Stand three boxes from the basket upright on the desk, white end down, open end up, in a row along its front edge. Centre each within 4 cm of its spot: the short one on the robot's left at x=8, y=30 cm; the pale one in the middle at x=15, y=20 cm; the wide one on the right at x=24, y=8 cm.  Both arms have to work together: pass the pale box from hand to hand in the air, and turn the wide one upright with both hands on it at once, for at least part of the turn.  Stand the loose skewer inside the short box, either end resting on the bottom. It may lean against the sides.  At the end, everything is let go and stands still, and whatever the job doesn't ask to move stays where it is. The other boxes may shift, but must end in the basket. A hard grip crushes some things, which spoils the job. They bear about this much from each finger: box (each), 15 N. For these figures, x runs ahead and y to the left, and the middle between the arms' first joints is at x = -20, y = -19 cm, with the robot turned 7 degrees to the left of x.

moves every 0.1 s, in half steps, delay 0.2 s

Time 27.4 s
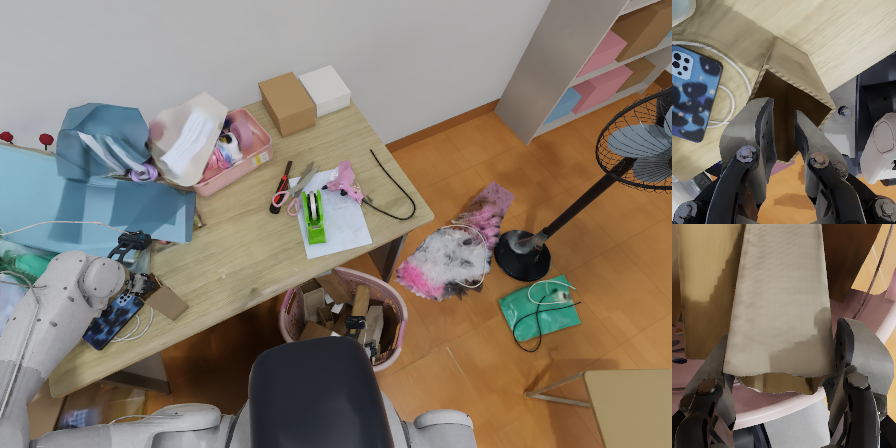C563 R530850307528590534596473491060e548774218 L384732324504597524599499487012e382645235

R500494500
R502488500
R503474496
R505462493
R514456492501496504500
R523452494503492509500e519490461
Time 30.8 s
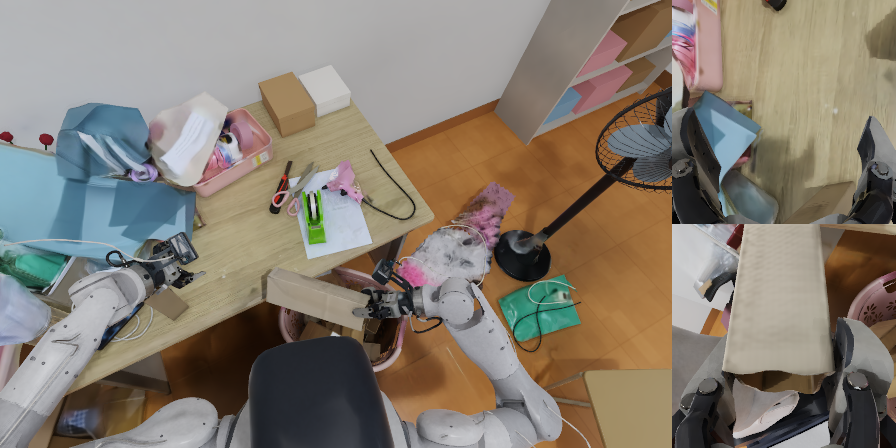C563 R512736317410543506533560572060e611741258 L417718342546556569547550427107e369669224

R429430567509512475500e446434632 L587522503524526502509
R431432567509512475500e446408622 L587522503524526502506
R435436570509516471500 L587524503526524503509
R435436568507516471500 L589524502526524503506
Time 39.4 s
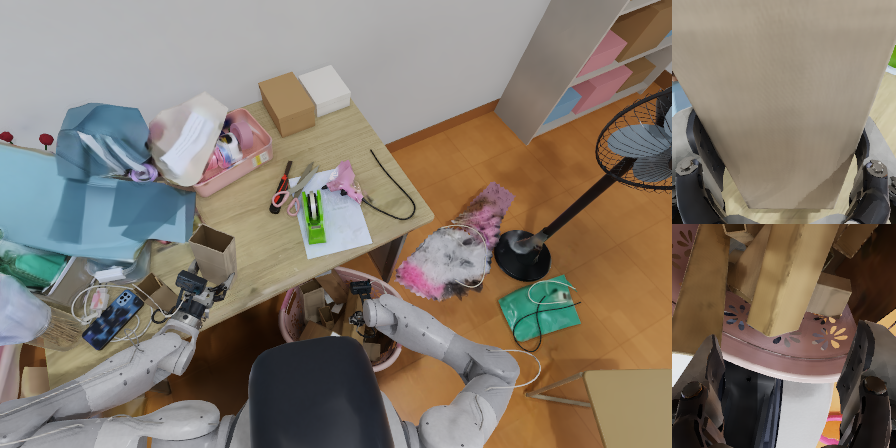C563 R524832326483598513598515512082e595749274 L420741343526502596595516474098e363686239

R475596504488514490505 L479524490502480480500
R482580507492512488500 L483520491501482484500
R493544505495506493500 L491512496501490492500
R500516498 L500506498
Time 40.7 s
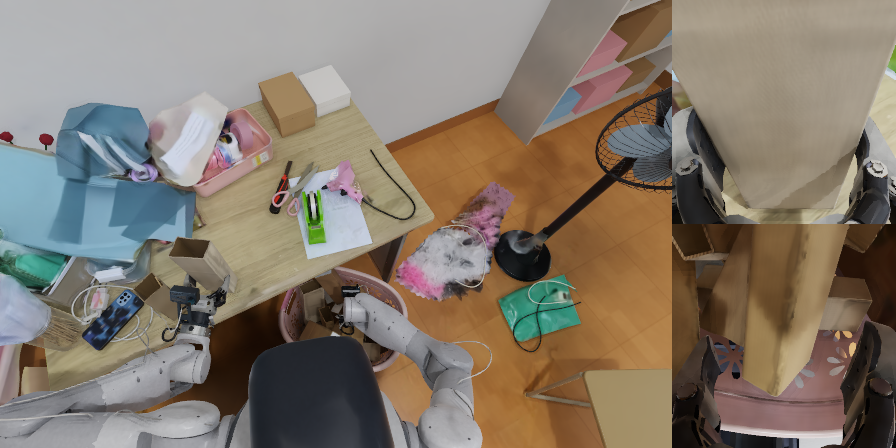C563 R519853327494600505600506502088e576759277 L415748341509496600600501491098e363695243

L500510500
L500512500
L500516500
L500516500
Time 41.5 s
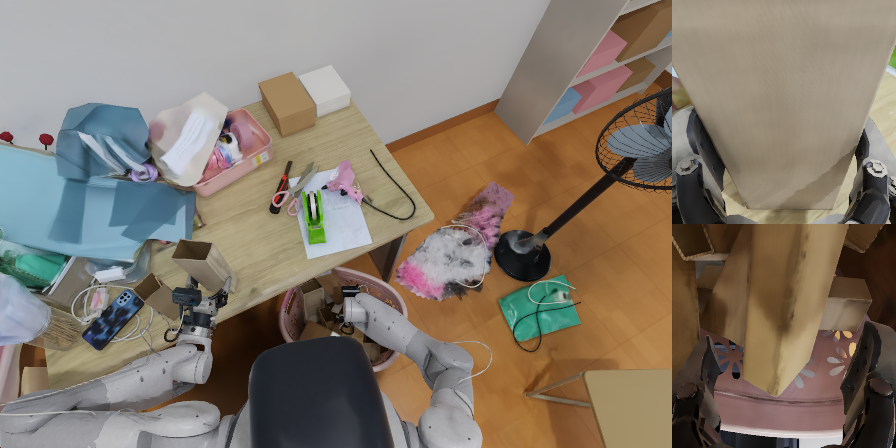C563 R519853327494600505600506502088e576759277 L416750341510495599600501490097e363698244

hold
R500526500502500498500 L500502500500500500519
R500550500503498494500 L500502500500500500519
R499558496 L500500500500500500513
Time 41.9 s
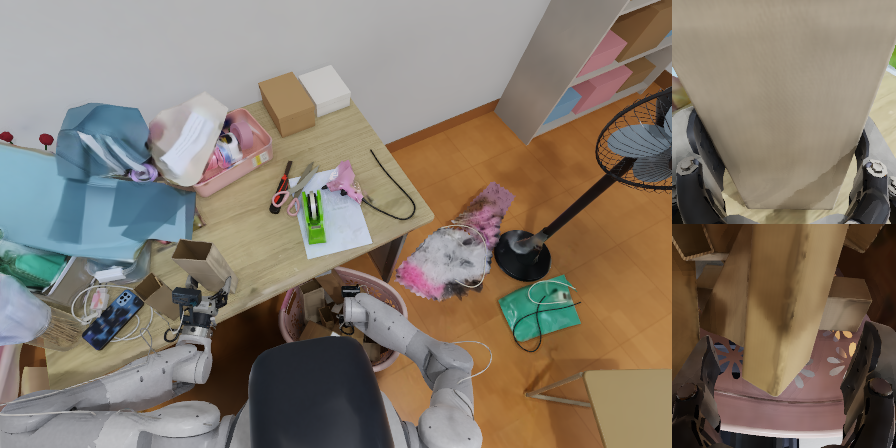C563 R519855328495600507600505502088e575760277 L416750341510495599600501490102e363698243

R498554498501498496500
R500548500 L498500477
R498544500 L494502454
R500542502 L494508444
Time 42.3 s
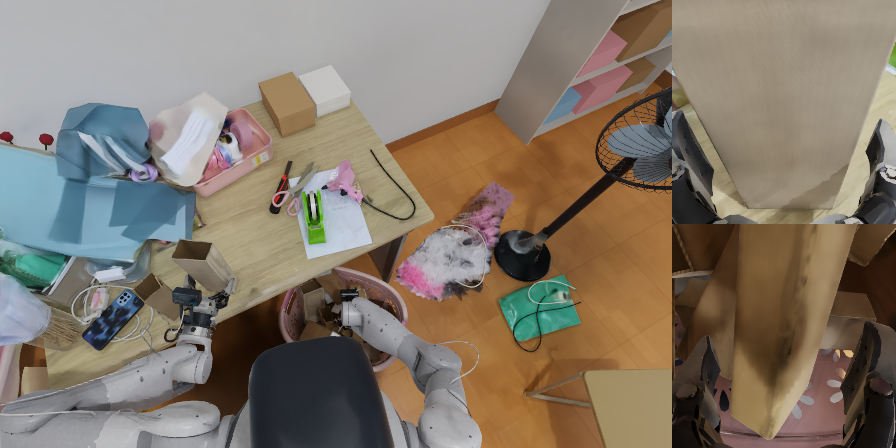C563 R519866328497600507600502503088e568762276 L416750340510494599600501490115e363697243

R500540500 L495508446
R498524500 L498504467
R514508499500500500495 L498504487
R526500503502500500495
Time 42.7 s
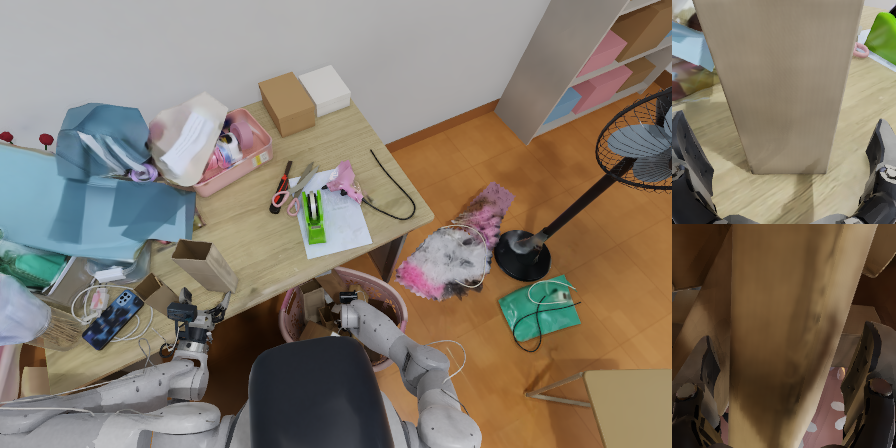C563 R519873328498600507600502503088e563763276 L415751331510495599600501490115e363693241

R532502502500500500495
R524502500500500500495
R518500501500500500495
R510500500500500502495
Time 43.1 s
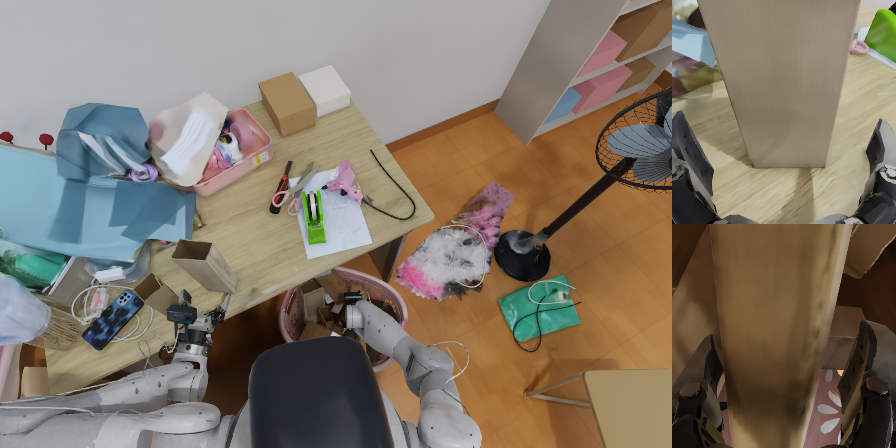C563 R524873328498600508600502504082e566763275 L414751330510495599600501490115e363693241

R508500499500500502495
R510500500500500500495
R514500501500500500495
R514500501500500500495
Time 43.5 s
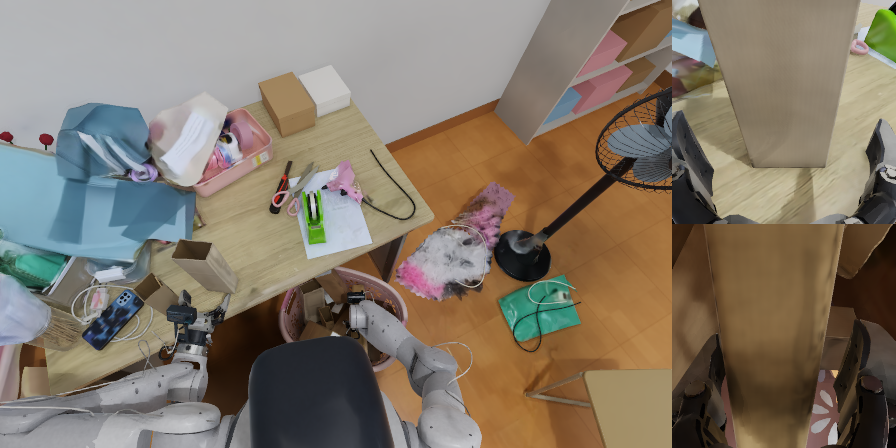C563 R527873328498600508600502503076e568763275 L414751330510495599600501490115e363693241

R512500500
R504500499500500500495
R500500500500500502495e499506492
R498500500500500502495
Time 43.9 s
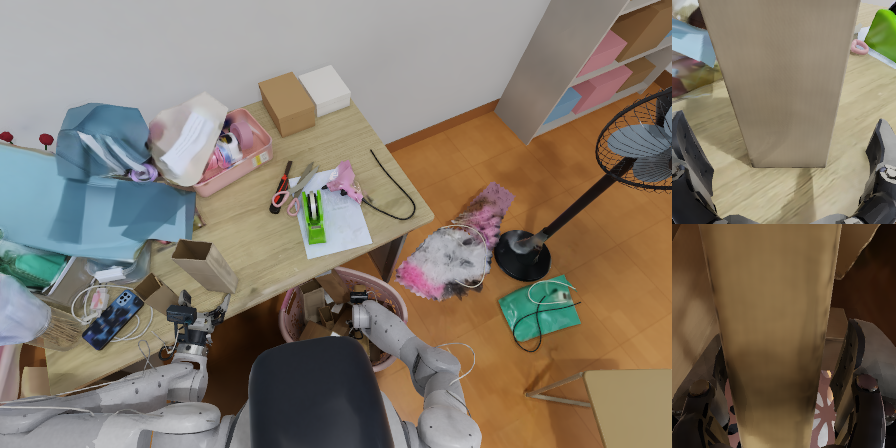C563 R529873328498600508600502503070e569763275 L414751330510495599600501490115e363693241

R496500497500502502495
R496500497500500500495
R498500500500500500495
R500500502500500500495
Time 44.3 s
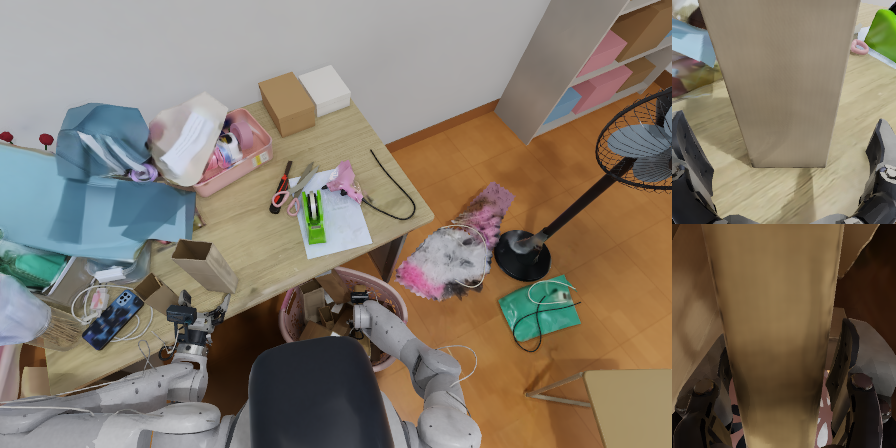C563 R529873328497600508600502503064e569764274 L414751330510495599600501490115e363693241

R500500502500500500495
R498498502500500500495
R498498502500500500495
R500500500500500500495
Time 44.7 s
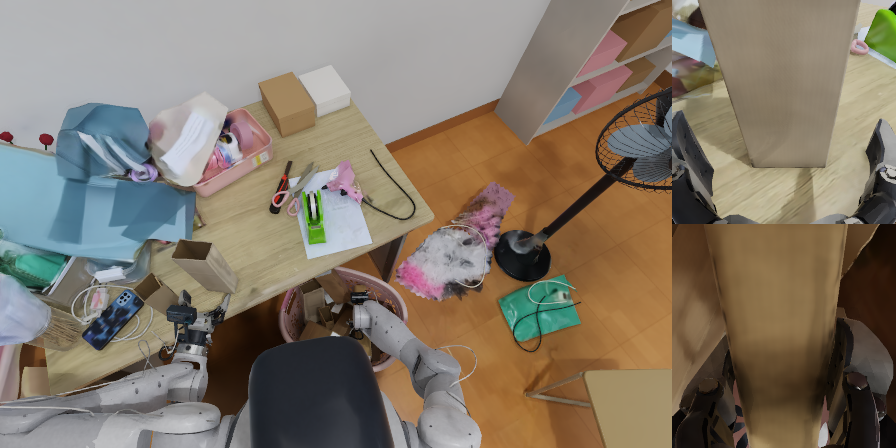C563 R529873328497600508600502503058e569764274 L414751330510495599600501490115e363693241

R500500500500500500495
R500500500500500500495
R500500500500500500508
hold
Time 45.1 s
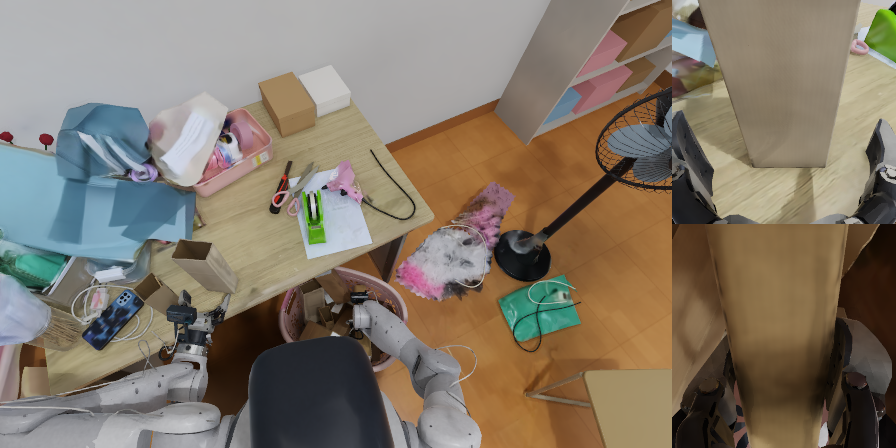C563 R529873328497600508600502503058e569764274 L414751330510495599600501490115e363693241

hold
hold
R500500500500500500505
hold
hold
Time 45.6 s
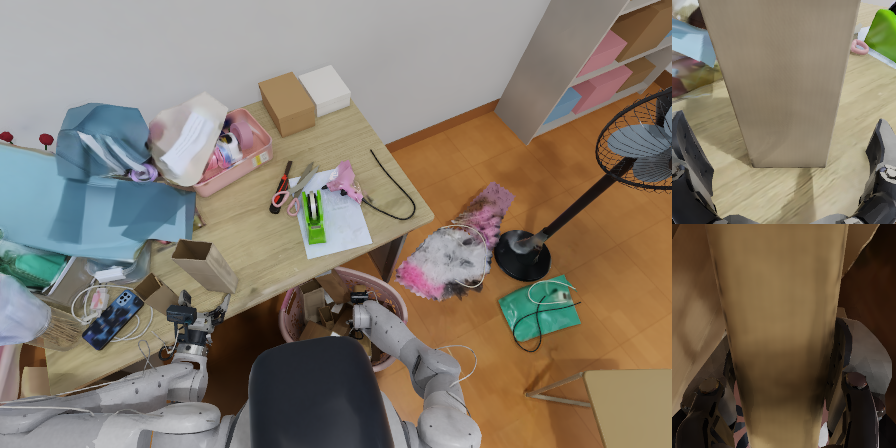C563 R529873328497600508600502503058e569764274 L414751330510495599600501490115e363693241

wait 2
R500496500
R500492500
R502480500
R504470501
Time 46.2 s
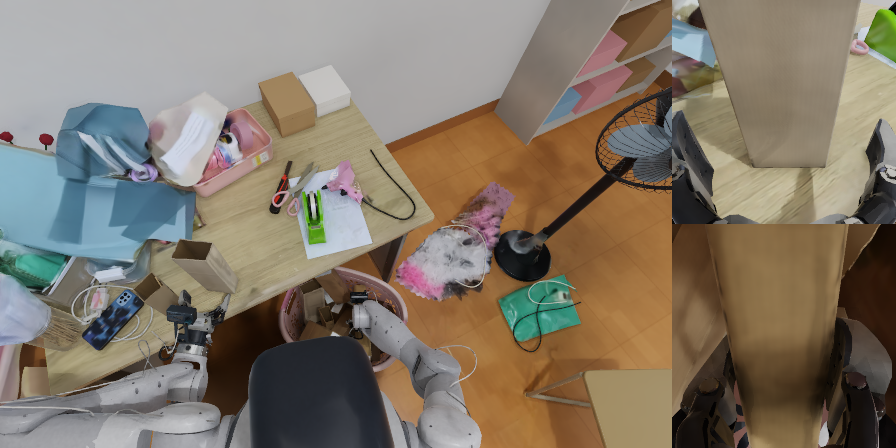C563 R528872328497600508600503503058e570763274 L414751330510495599600501490115e363693241

R504458501
R502452498500496502500
R501430494497488504500 L527502495502506490500
R500410490495484505500 L555506490502512480500
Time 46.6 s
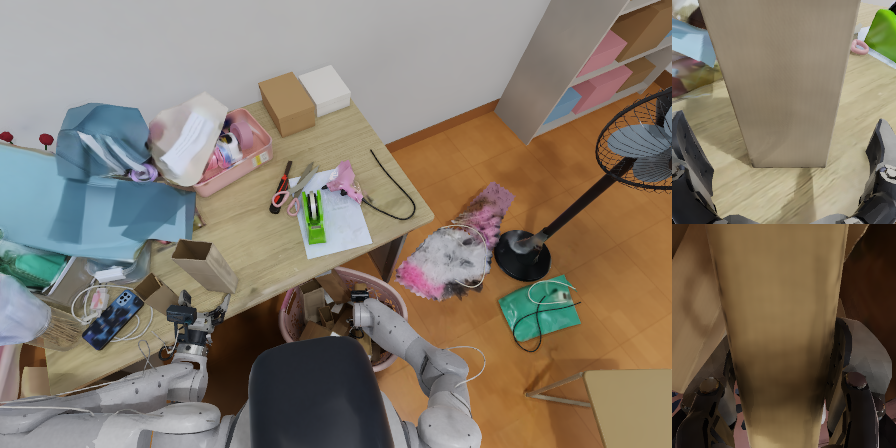C563 R529864328497600507600503504058e577761274 L414751330510495599600501490115e363694241

R502396490499480508500 L576510483499516473505
R504390487500476510500 L587510481499516469505
R511390484503474509500 L589510481500518467505
R515390484507472507500e566460481 L589510481499518469500
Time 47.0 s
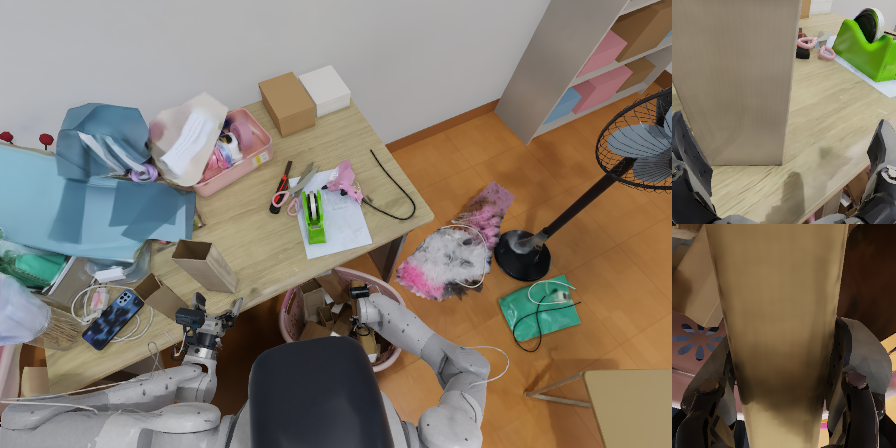C563 R529845325491600503598508518058e589754274 L428752327519492598597484480119e363701243

R522392482511470508500e568458474 L584510487497516471500
R524392480512472510500 L583508489495518469500
R522390478512472510500 L580504496493518468505
R518390479514470513500 L577502502491516470505
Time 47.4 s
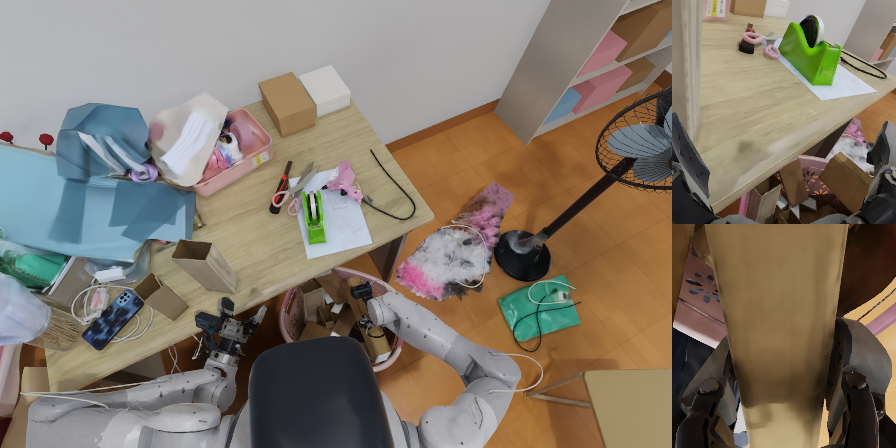C563 R533822321484598507592512538058e603745269 L446753324529488595587462468121e366713246

R514390476513470517500 L574494509489516472500
R512390476513472519500 L571490515487516471500
R508390477513474519500 L566484520485514473500
R509390475513474519500 L563482523485514473500
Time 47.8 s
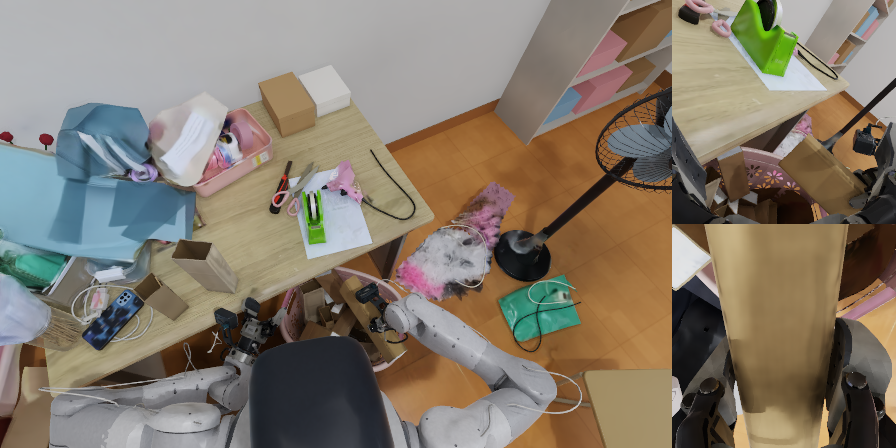C563 R536800316470595510579518559058e615734261 L462754325538489592573442463126e369722249

R501388486515474519500 L560476527485514473500
R496388499517476517500 L557478531482514474500
R483394525522482512500 L557474531482514474500
R475402546525486507500 L557474531482512474500
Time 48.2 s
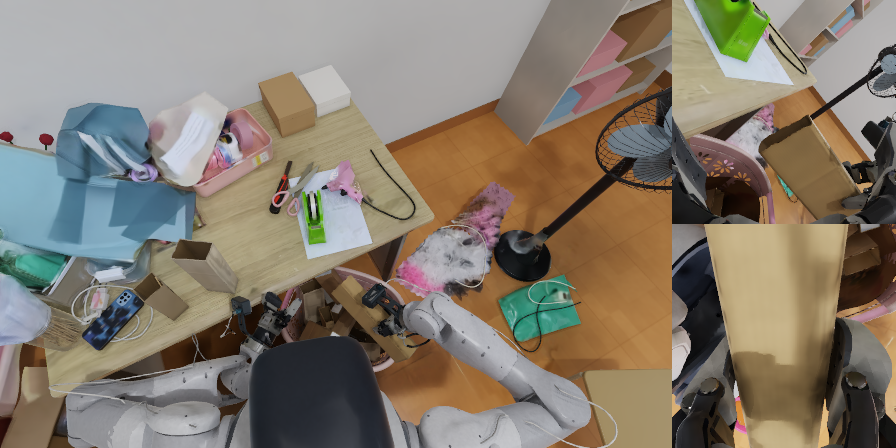C563 R535777312455589511563522575058e621724255 L474752330546495589556424467126e372728253

R460418562526490503500 L556476530482512476500
R456430577527498499500 L556476530482514476500
R459450572521502496500 L546476529487512479500
R464462563517502495500 L538480525489508482500
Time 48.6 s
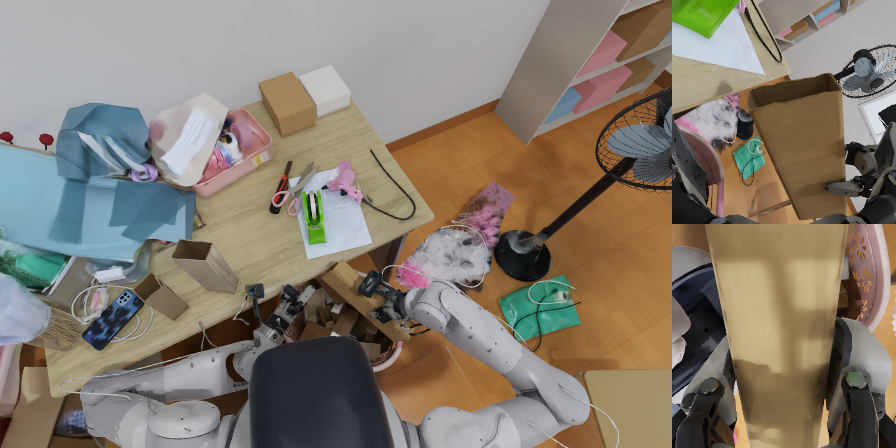C563 R529761325453585525558508581058e619724261 L486749335554500584539411475126e376733257

R478482533509500497500 L520488514494504491500
R492496509 L507490505
Re504490501 L502496502
Re504490501 L502496502
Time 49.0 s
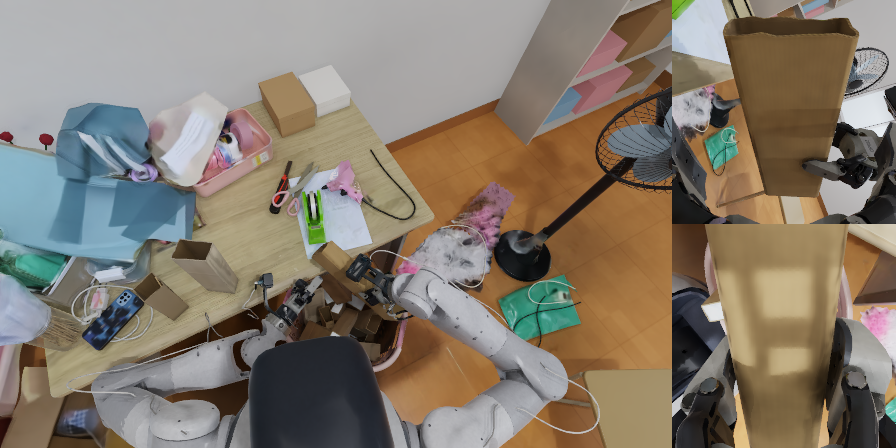C563 R524756332455583532558501581058e614726270 L490747338557500582531407479126e379735260

L502496502
L502496502
hold
hold
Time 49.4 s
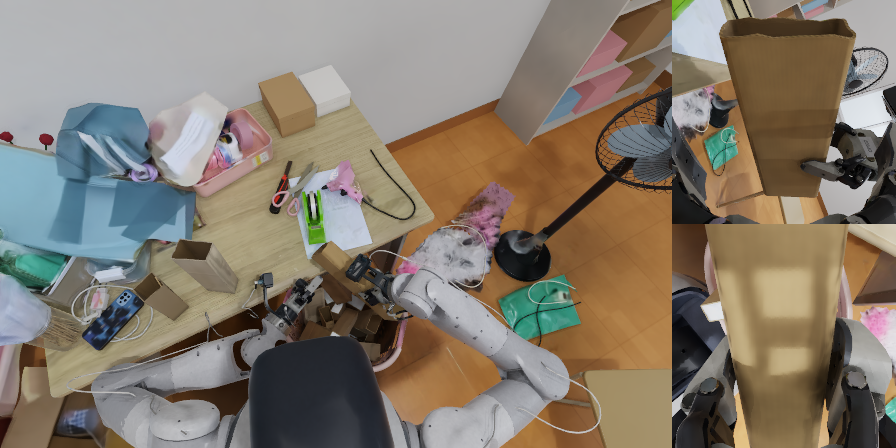C563 R524756332455583532558501581058e615725270 L490746338557500582531407478126e379735260

hold
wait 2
L515502519503502496500
L529502540505504495500
L519500530
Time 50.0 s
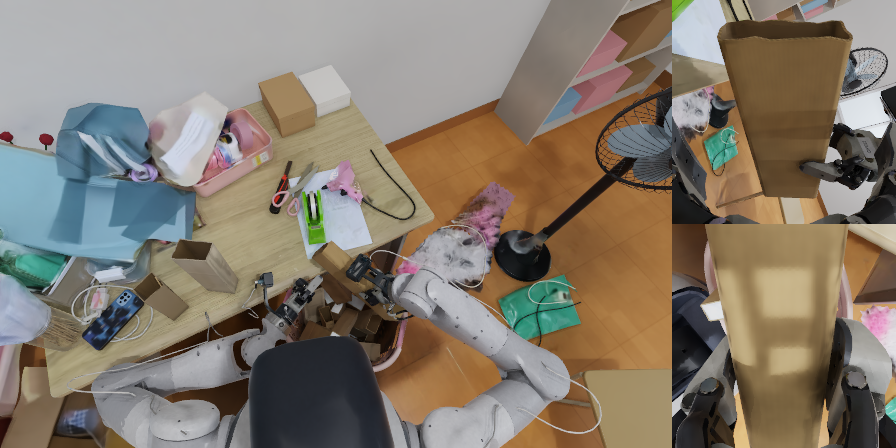C563 R524756332455584532558501581058e615725270 L492747339558499582530407478126e380736262

L516498525
L522500526502502498500
L515498521
L509500518
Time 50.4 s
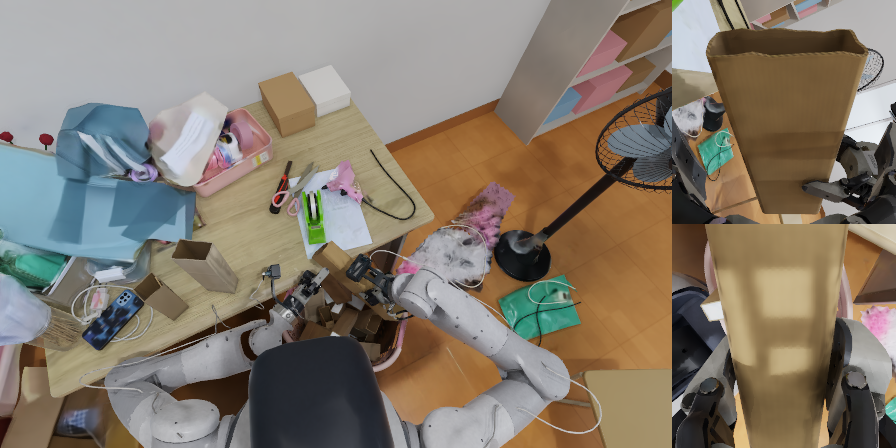C563 R524756332455584532558501581058e615725270 L496747346559496581528407476126e385739265

L513498519
L513498519
L506498511
L506500509
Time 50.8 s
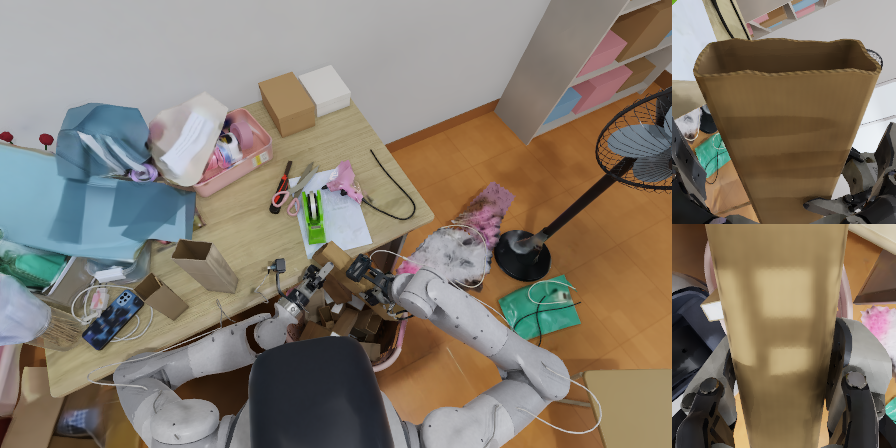C563 R524756332455584532558501581058e615725270 L499747349559496581527407475126e388741268

L508500510
L508498512
L508498512
L508500512
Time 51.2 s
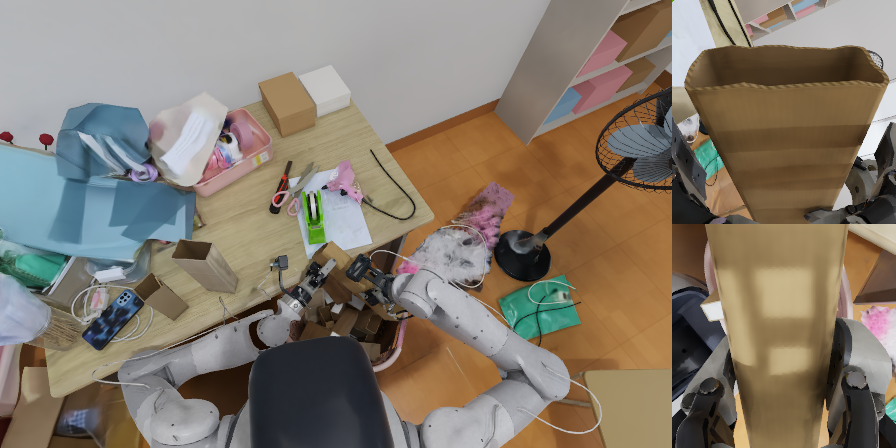C563 R524756332455584532558501581058e615725270 L500747351559496581527407475126e389742269

L505500507
L502500502500500500495
L500500500500500500495
L500500500500500500495
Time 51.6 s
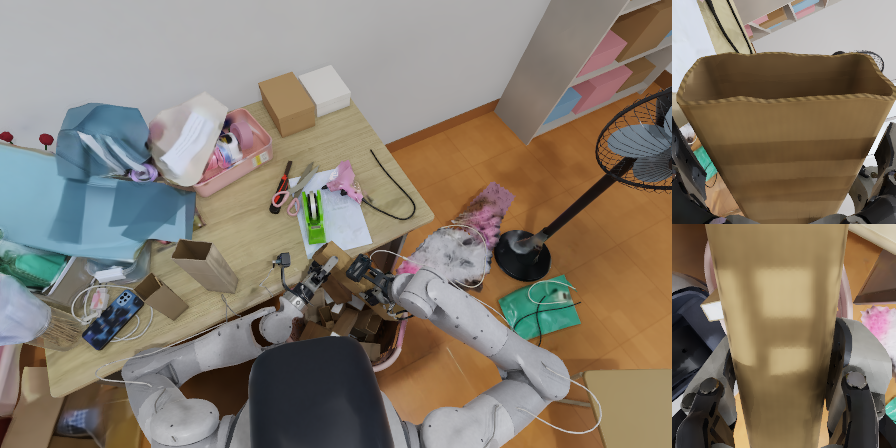C563 R524756332455584532558501581058e615725270 L501746353559496581527407475125e391742270

L500500500500500500495
L500500500500500500495
L500500500500500500495
L500500500500500500495
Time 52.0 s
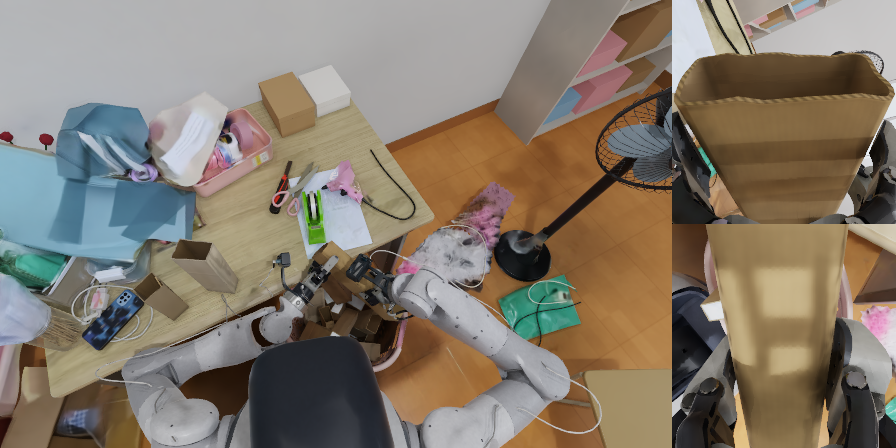C563 R524756332455584532558501581058e615725270 L501746353559496581527407475118e391742270

L500500500500500500495
L500500500500500500495
L500500500500500500495
L500500500500500500508
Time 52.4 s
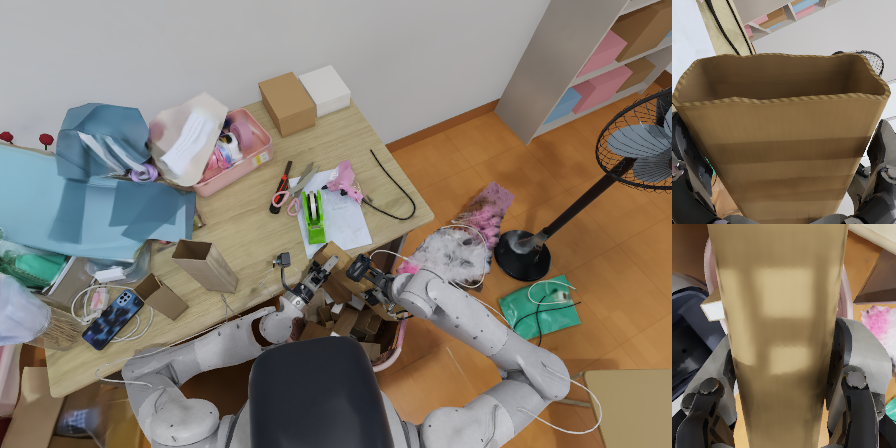C563 R524756332455584532558501581058e615725270 L501746353559496581527407475116e391742270

hold
hold
hold
R487486506506500509500 L491476503506500509500
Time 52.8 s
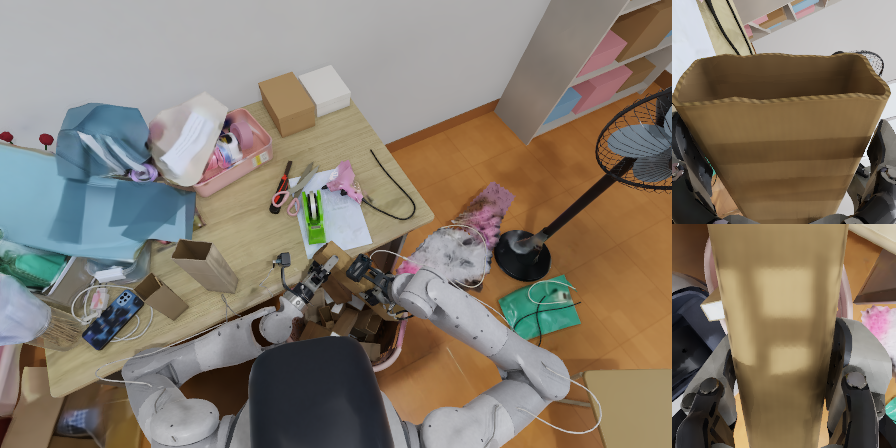C563 R524756332455584532558501581058e615725270 L501746353559496581527407475116e390741271

R474472512513502519500 L482450507513502521500
R465462514518502526500 L479432506518502526500
R461460515519502528500 L477428506520502526500
R459462515520502526500 L477428504519504528500
R456460517522502526500 L477428504521504528500
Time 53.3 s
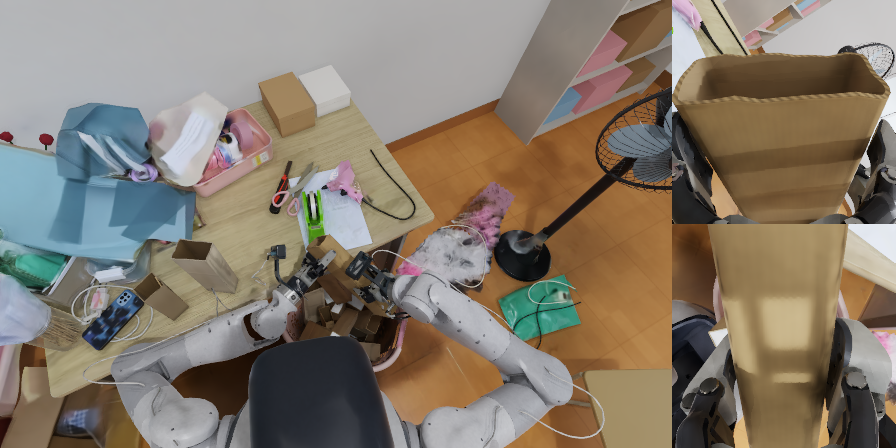C563 R518750335443571541559502580058e616726267 L497734355560497580542416465116e385734273

R454462518522502526500 L475430504522504526500
R452464518520502526500 L475432504520504526500
R448464519519502528500 L473434503522502526500
R446464519521502528500 L471434501524502527500
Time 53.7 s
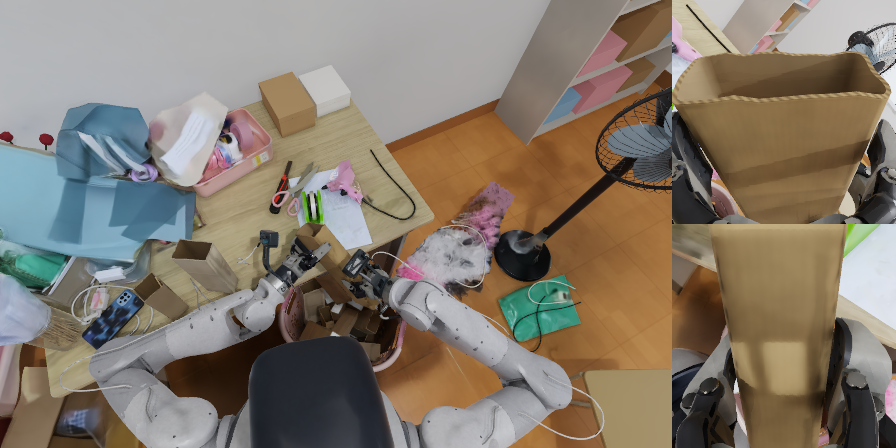C563 R508742339432552552561501579058e615729266 L491720356562498578556432453116e379724274

R442468518522502526500 L469442501521504528500
R438472517520502526500 L467440504522504526500
R434474517518502526500 L462442505524502525500
R432476518518502526500 L463444503524502525500
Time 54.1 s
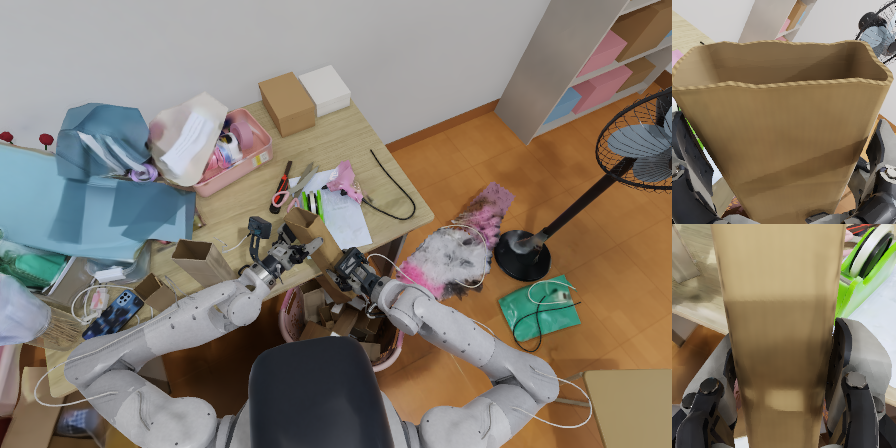C563 R497734344425527560563500578058e610735269 L485708357565498576566452442115e374713272

R429478520520502524500 L461450503522504526500
R427478521520502524500 L459452503524504527500
R423480521518502524500e425556523 L455454504524504525500
R423482521518502524500e417556522 L455458504522504524500
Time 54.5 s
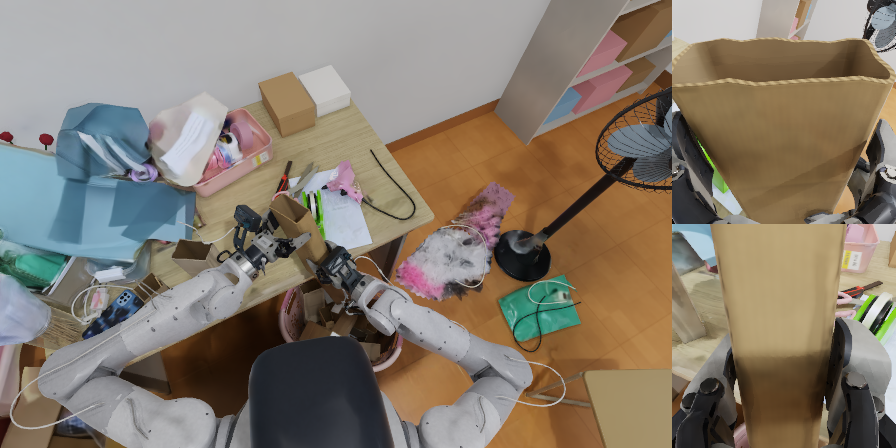C563 R484727349424503565565499576058e600745274 L477698357567498574571476434115e369705266

R430486518514502523500 L459466503520504522500
R438490515513502519500 L463472502517502517500
R466500508507500507500 L479486502508500510514
R487508502 L494494501504500503511
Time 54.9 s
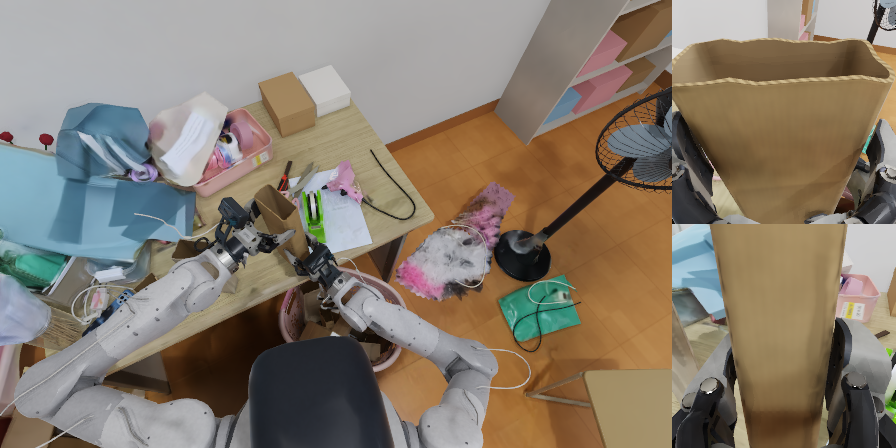C563 R470722354427482566567499574058e587752278 L469692358570498571571496430115e366699261

R498504502 L500498498502500500507
hold
hold
hold
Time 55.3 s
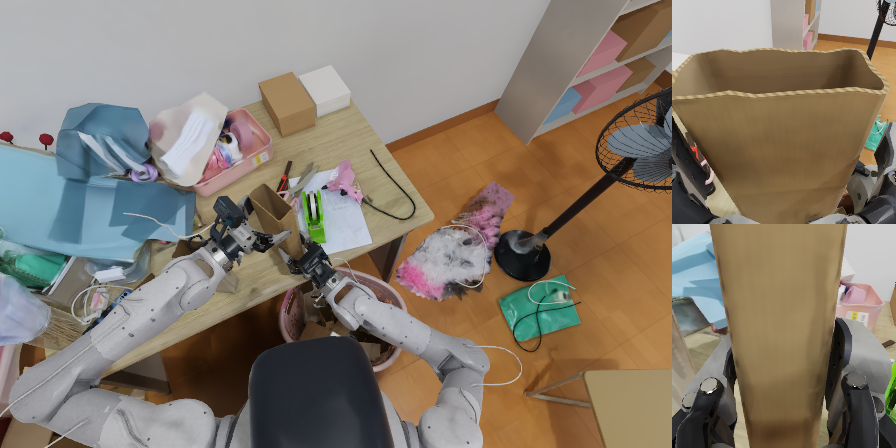C563 R469722354427481565567499575058e584754279 L468691358570498572572498430125e365697258

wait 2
L480502478
L461502456500502500500
L459506434500512502500
L467510421500520502500
R475524502502492500500 L478514421500526502500
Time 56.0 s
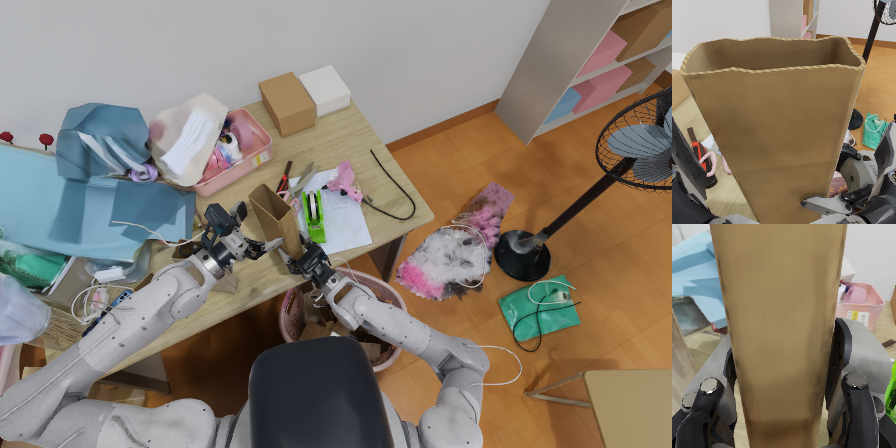C563 R469723354426482565566499575058e583754279 L463691349573498568568499427125e364692249

R453548504502484500500 L489520425498530502500
R438572507500478500500 L492520430498528502500
R432576508500476500500 L492518432500528502500
R439570509500480498500 L494516440500524502500
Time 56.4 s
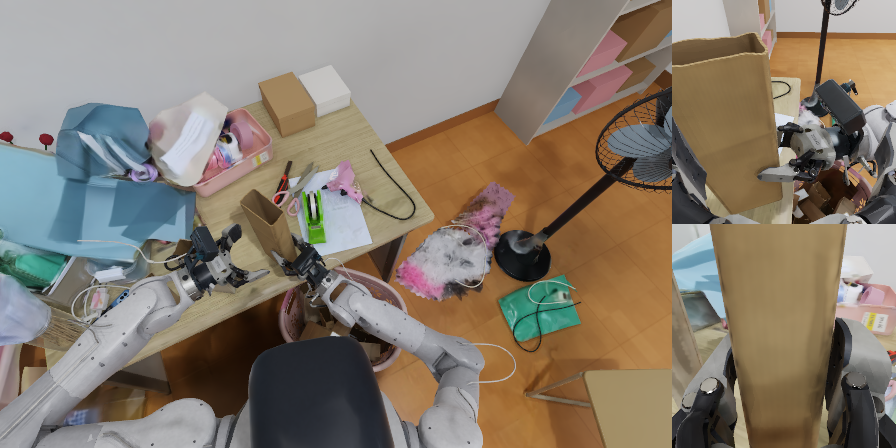C563 R460730354420480556557498582058e579755281 L460693332586498551551500414125e364685235

R450556509502482498500 L494514454498520500500
R474530508500492500500 L496510477500510500500
R495512507 L496506497
R502500502
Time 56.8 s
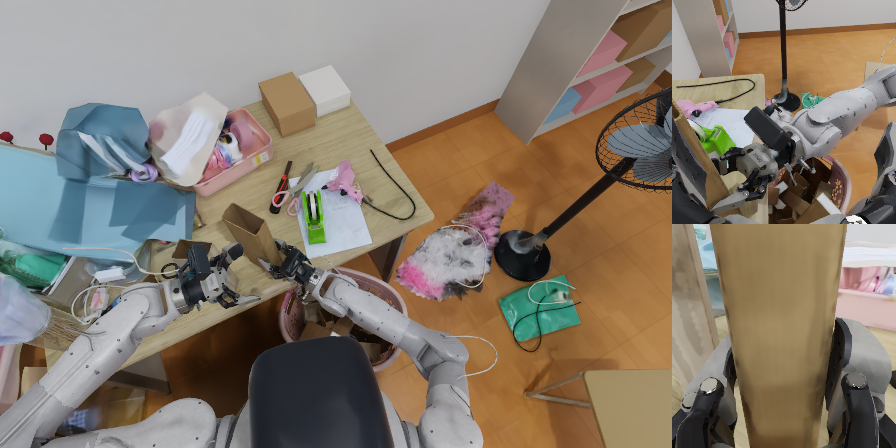C563 R450741355413480545547497588058e572755283 L460695322593498537537501407125e364682230

hold
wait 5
R502506498
R504512499502500500500
R504512501
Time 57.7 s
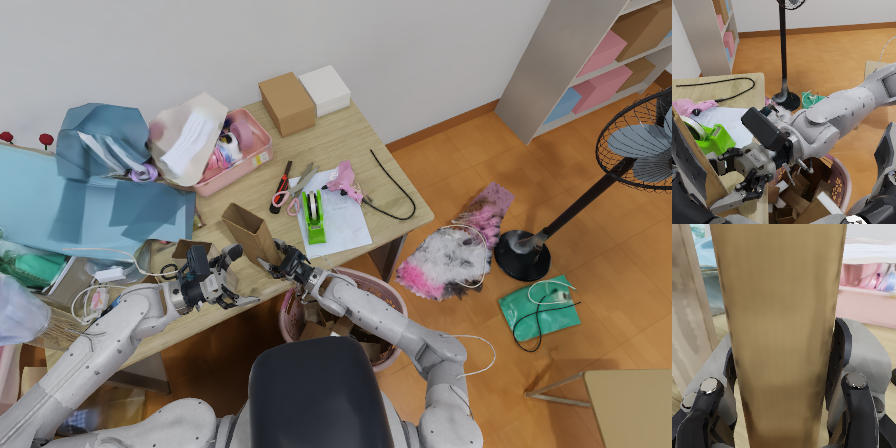C563 R450741355413480546547498588058e571755283 L460696322593498538538501407125e364681230

R502514500
R502514498
R503514496
R502516498
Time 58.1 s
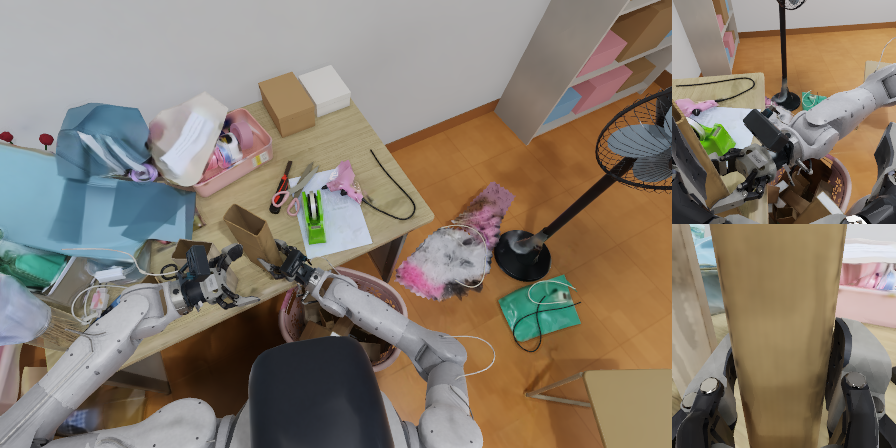C563 R450743355414479546547497588058e571756283 L460696322593498538538501407125e364681230

R500516500
R500518500
R498518498
R496512497
